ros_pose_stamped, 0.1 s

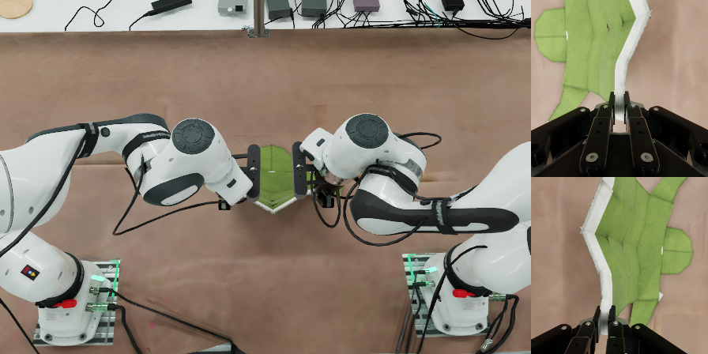R 177 -133 231, 14 13 -98, 99 1 14, 12. L 179 84 230, 14 -12 -98, -99 5 -15, 12. Camera -233 20 1125, 45 -2 -89, -3 -100 1
right_pose: {position: {x: 0.1774, y: -0.1329, z: 0.2308}, orientation: {x: 0.699, y: 0.709, z: 0.094, w: 0.003}}
right_gripper: {position: 0.0117}
left_pose: {position: {x: 0.1792, y: 0.0838, z: 0.2297}, orientation: {x: -0.684, y: 0.723, z: -0.094, w: 0.009}}
left_gripper: {position: 0.0118}

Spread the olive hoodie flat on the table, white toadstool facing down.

right_pose: {position: {x: 0.1508, y: -0.1375, z: 0.2008}, orientation: {x: 0.711, y: 0.696, z: 0.100, w: -0.006}}
right_gripper: {position: 0.0005}
left_pose: {position: {x: 0.1561, y: 0.0956, z: 0.2013}, orientation: {x: -0.694, y: 0.713, z: -0.099, w: -0.006}}
left_gripper: {position: 0.0001}
